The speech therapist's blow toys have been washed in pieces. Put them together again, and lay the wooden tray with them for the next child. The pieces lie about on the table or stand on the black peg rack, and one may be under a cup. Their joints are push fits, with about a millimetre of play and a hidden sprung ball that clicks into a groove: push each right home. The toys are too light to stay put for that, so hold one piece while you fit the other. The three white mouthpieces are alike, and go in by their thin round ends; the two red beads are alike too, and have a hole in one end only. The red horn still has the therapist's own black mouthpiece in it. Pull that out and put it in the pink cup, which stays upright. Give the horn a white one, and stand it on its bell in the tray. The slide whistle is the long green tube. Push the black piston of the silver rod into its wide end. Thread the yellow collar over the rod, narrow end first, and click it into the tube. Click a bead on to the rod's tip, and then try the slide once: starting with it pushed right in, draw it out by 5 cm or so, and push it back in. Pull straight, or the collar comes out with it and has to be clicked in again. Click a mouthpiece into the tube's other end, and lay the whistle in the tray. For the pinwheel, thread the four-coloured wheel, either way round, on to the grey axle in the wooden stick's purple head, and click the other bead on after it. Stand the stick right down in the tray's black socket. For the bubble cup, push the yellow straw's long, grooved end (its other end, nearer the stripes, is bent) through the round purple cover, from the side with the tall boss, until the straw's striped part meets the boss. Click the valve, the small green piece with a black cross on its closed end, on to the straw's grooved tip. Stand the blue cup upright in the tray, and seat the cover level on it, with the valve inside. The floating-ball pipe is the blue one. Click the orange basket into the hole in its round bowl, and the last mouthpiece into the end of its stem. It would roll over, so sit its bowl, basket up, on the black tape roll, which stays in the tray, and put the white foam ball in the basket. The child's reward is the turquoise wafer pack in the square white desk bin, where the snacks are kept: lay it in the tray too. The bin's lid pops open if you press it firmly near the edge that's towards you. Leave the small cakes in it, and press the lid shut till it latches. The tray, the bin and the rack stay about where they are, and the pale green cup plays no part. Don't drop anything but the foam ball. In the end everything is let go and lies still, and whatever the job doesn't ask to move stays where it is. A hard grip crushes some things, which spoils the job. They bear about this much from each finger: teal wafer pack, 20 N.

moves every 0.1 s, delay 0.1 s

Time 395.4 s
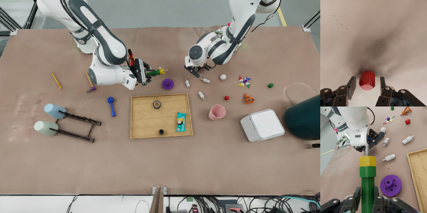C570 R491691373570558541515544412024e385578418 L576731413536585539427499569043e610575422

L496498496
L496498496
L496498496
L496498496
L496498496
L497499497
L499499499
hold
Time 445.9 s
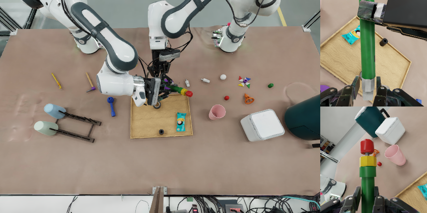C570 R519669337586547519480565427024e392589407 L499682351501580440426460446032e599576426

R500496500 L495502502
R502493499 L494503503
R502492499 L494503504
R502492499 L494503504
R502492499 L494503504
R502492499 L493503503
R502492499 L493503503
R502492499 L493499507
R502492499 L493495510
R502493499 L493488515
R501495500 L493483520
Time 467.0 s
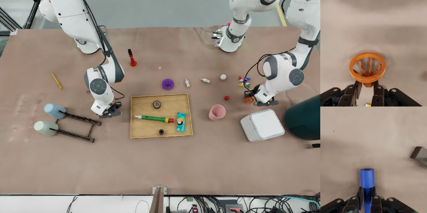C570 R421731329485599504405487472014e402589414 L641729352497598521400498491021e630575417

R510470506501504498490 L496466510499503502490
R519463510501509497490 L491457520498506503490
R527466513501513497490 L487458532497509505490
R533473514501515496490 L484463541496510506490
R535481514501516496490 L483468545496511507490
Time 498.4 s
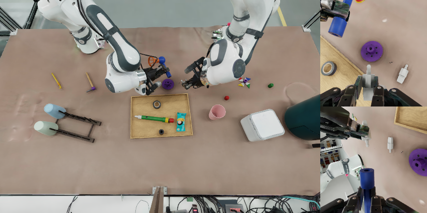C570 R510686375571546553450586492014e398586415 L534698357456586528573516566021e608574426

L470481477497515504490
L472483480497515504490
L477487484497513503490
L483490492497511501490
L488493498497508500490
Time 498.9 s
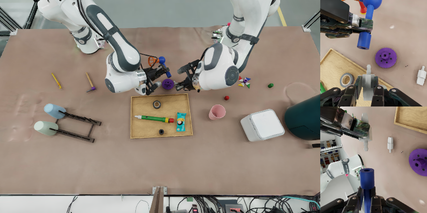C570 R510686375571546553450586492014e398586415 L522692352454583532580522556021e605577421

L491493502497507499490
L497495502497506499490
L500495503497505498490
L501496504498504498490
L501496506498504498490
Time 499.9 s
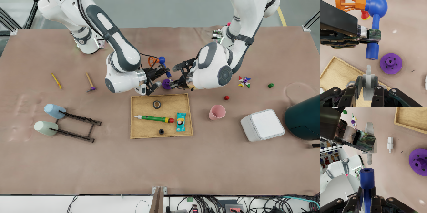C570 R510686375571546553450586492014e398586415 L516690354454582534582524553021e603578420

L505495505497502497490
L506495504497502497490
L506495504497502497490
L507495503497502497490
L507495503497502497490
L507495503497502497490
L507495503497502497490
L507495503497502497490
L506495503498502498490
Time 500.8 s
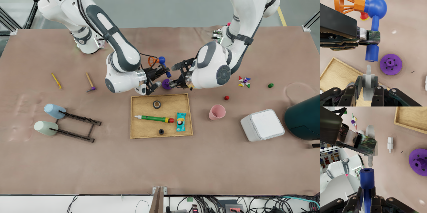C570 R510686375571546553450586492014e398586415 L516691355455582535582524551021e603578420

L506495502
L505496502
L506498502
L506499502
L505499503
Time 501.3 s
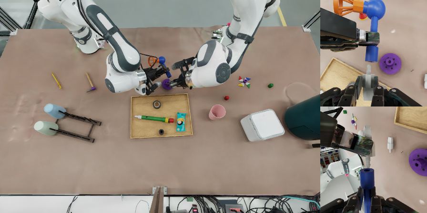C570 R510686375571546553450586492014e398586415 L516689355456583534583524550021e603578421

L505499503
L505499503
L504499503
L504499503
L504499504
L503499503
L503499503
L502499503
L502499503
L502499503
L501499502498502499490
L500498502497505499490
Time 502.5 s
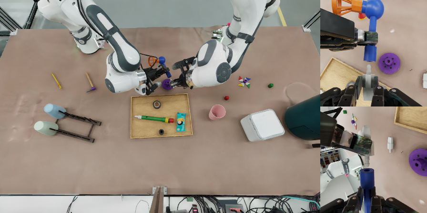C570 R510686375571546553450586492014e398586415 L517689355456583534583524550021e603577421

L499498502497504499490
L498498502498503500490
L498499502
L499500502
hold
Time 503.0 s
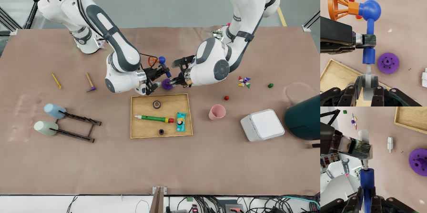C570 R510686375571546553450586492014e398586415 L516689356458584534585524547021e603577422

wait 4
L499500501
L498500502
L497500504
L495499506
L494499509
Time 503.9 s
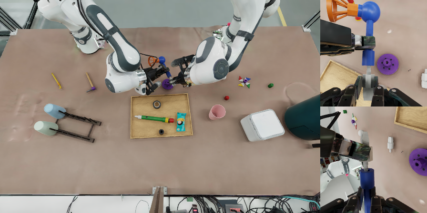C570 R510686375571546553450586492014e398586415 L516689357458584534586524546021e603577423

L493498511
L494499509
L495498509
L495498509
L495498510
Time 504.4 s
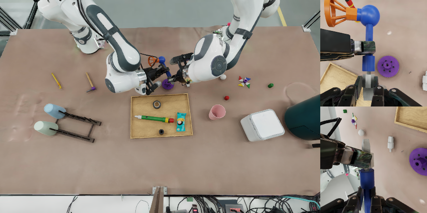C570 R510686376571546554450586492014e398586415 L515688360459585533586524545021e603576424

L494498511
L493498512
L494498511
L494498511
L494498510
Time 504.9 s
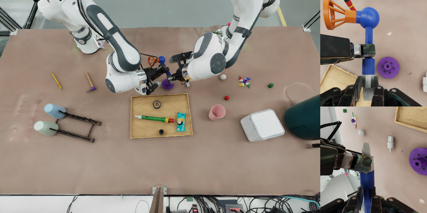C570 R510686376571546554450586492014e398586415 L514688361459585532586525544021e604575425

L494498510
L494498510
L494498510
L494498510
L494498510
R500500498 L494497510
R500500498 L494497510
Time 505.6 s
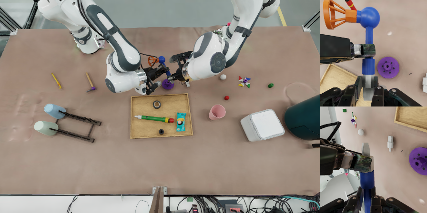C570 R510686376570546554450586492014e398586415 L514688361459585532586525545021e604575426

R500500498 L494497510
R500500497 L495498506
R500500497 L497498503501501501490
R500500497 L498499500
R500500497 L500499497500502500490
R500500497 L500499497500502500514
R500500497 L500499497500502500514
R500500497 L500499498500502500514
L500500497500501500505
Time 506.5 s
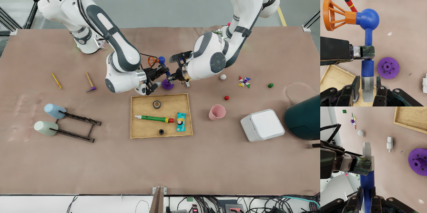C570 R509686375571547553449586492014e398586415 L514688362459585532586524545032e604575426

R502497505 L501500494
R503497505 L502501494
R503497505 L502501494
R503497505 L502501494
R503497505 L502501494
R503497505 L502501494
R503497505 L502501494
R502497505 L504496492
R501498504 L506491491
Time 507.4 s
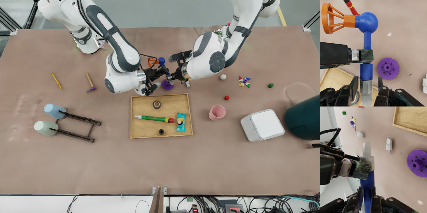C570 R509686374571547552449586492014e398586415 L514688362459585532586524545035e604575426

R500498503 L507484490
R500499502 L508479489
R500499501 L510474489
R500499502 L511472489
R500502499497497501490 L523479488499497498500
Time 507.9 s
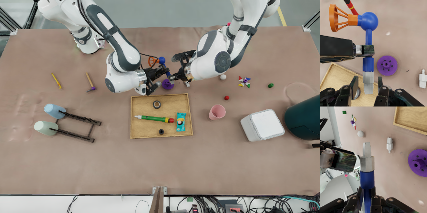C570 R510686375571547553449586492014e399586415 L517683359459585532586525544035e606574426

R500505496492495502490 L534487487498494495500
R499508493488493503490 L543494487498492493500
R500509494489494502490 L534498493499493494500
R500511493487493502490 L536500496498492494500
R499514492485492503490 L539500496498491494500
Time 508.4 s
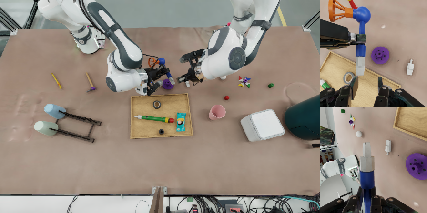C570 R510686373568552552448584484014e399586415 L529679353463588528585521548035e610572429

R498517489483491504490 L545500494497490493500
R499514491487493503490 L535499495497492495500
R499514490487492503490 L536499494496491495500
R498516489486491503490 L537500493496491495500
R498518487484489503490 L543501491495490494500
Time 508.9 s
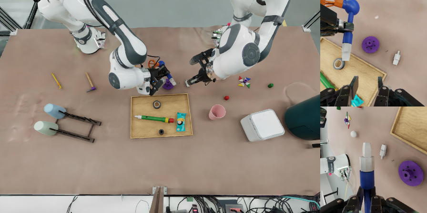C570 R510688371562561549447579469014e400586416 L542678350468592524582515555035e615570432

R499516489488491502490 L533500494496492496500
R500516489488491503490 L535499494496491496500
R499517488487490504490 L537499493495490495500
R499519486484489504490 L543500491495489494500
R500516488488491503490 L532499494496492496500
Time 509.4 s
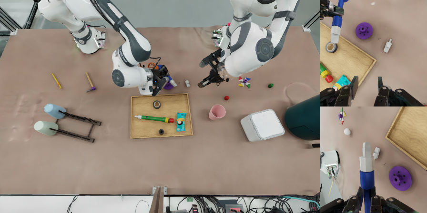C570 R509691369555570545448572454014e402587417 L557679347473595517577511562035e619568436

R501517488486489504490 L534499494495491496500
R499518485485487505490 L537499492495491496500
R499517485486488504490 L532500493495492496500
R501519484484486505490 L531499494495492497500
R500521482483483506490 L529499494495492497500
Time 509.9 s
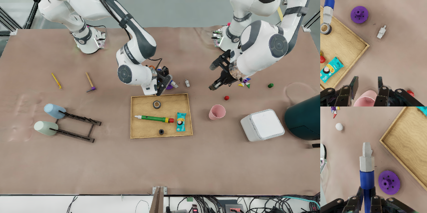C570 R509695366547579540450561438014e405588417 L570679343477597511572509569035e622567439

R500523480481481507490 L520499496496494498500
R501523479481480508490 L512499498497496499500
R502523478481479508490 L504499500498497500500
R501523478482478509490 L501499500498498500500
R501522478483478509490
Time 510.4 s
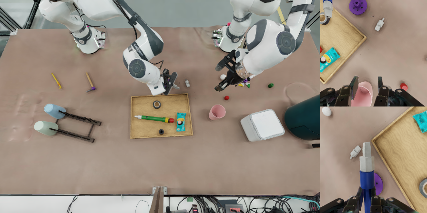C570 R509700361531590531460542419014e409592417 L576679342479598508569509572035e624566441

R501522477483477510490
R500522478485477511490
R499521479486477512490
R499521479487476513490
R499521478487476513490
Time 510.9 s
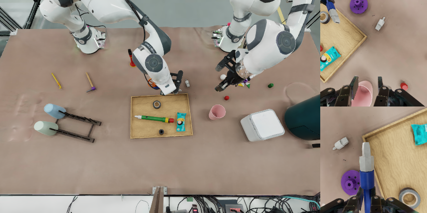C570 R509706355514597519478522405014e416598417 L576679342479598507569509572035e624566441

R499521478488476514490
R499521478489476514490
R498520478490475515490
R498520478490475516490
R499520478491476517490
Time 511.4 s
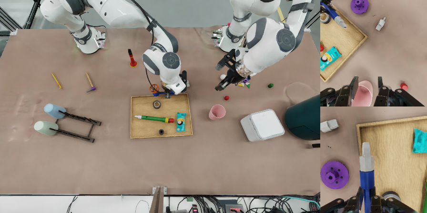C570 R509712349496600507501507400014e423607417 L576678342479598506568510573035e625566443

R499520479491476517490
R500516483493482513490
R500516485495485510490
R498514487496488508490
R496512487497490507490
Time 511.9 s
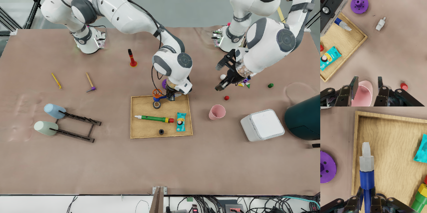C570 R510718346482598497520501402014e429618417 L576678342479598506568510573035e625566443

R496509488497491507490
R496509491498493506490
R496510492498494505490
R496511494498494504490
R496510494498495504490
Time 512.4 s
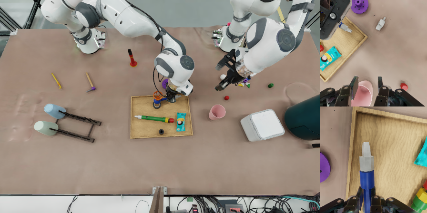C570 R510721344479598495524501403014e430622416 L576678342479598506568510573035e625566443

R496507494498495504490
R497504493498495503490
R497503493498495503490
R497502493498495503490
R497502493498495503490
R496502493498495503490
R496503493498495503490
R496503494498495503490
R496503494498495503490
R496503494498495503490
R496503494498495503490
R496503494498495503490
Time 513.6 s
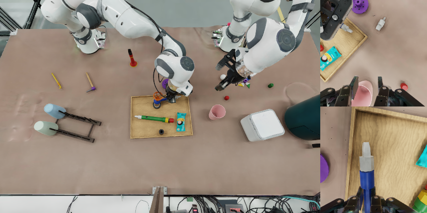C570 R510722344478597495525501403014e430623416 L576678342479598506568510573035e625566443

R497503495499496503490
R498502496499497502490
R500501498
hold
hold
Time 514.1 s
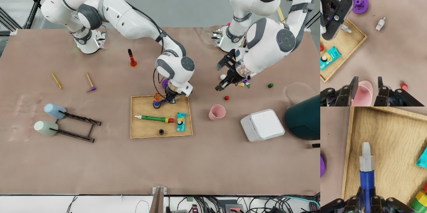C570 R509723343477597493528500404014e431625416 L576679342479598506568510573035e625566443

hold
hold
hold
hold
hold
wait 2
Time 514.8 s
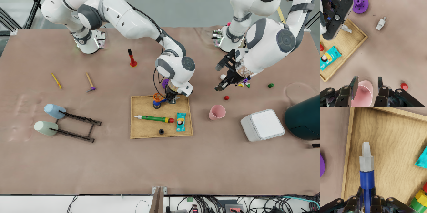C570 R509723342476597493529500404014e431625416 L576679342479598506568510573035e625566442

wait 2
R500504500
R500507500
R500507500
R501509500501500499490
R502509499
R502509499
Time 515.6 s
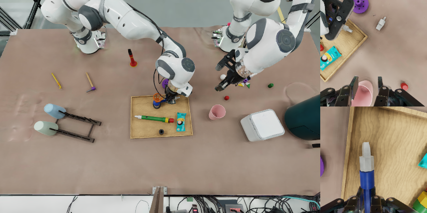C570 R508725343475597493529501404014e431626416 L576679342479598506568510573035e625566442

R503508499
R503507498
R504506498
R504505498
R504504498
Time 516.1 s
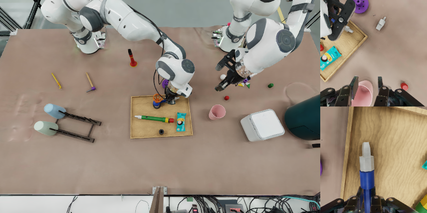C570 R508727343475597493529501404014e432627416 L576679342479598506568510573035e625566442

R503504498
R503504498
R503504498
R503504498
R503504498
R503504498
R503503499
R502503499
R502502501
